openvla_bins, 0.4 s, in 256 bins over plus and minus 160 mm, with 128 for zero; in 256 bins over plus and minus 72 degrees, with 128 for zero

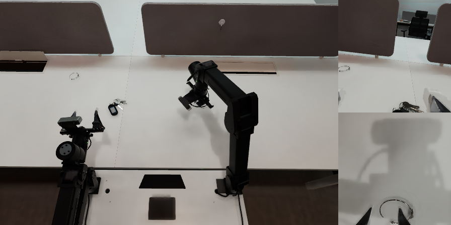R 141 -44 945, 0 51 86, -55 -72 42, 23. L -338 5 766, -4 -89 46, 99 -8 -6, 86. Camera 864, 1 -50 -87

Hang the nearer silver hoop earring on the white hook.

145 99 159 128 132 136 66 128 128 128 128 128 128 255
